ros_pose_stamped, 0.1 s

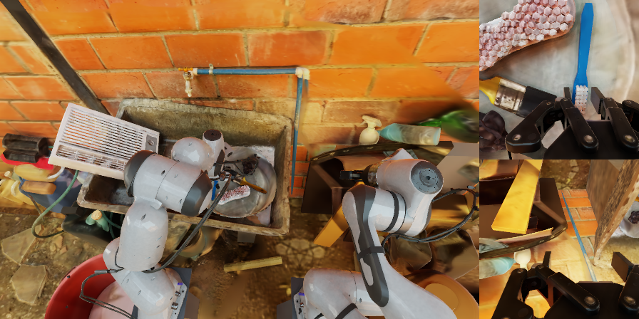R 349 -363 406, 48 0 -87, 1 100 1, 89. L 507 153 30, 0 0 -100, 3 100 0, 37. Camera -109 21 1187, 53 2 -85, 7 -100 2
right_pose: {position: {x: 0.3485, y: -0.3630, z: 0.4064}, orientation: {x: 0.004, y: 0.968, z: 0.002, w: 0.250}}
right_gripper: {position: 0.0888}
left_pose: {position: {x: 0.5073, y: 0.1526, z: 0.0300}, orientation: {x: 0.013, y: 1.000, z: 0.001, w: 0.002}}
left_gripper: {position: 0.0367}

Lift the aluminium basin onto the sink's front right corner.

right_pose: {position: {x: 0.3547, y: -0.3565, z: 0.4007}, orientation: {x: -0.004, y: 0.969, z: 0.005, w: 0.246}}
right_gripper: {position: 0.0495}
left_pose: {position: {x: 0.5058, y: 0.1535, z: 0.0421}, orientation: {x: 0.014, y: 1.000, z: 0.002, w: 0.002}}
left_gripper: {position: 0.0361}
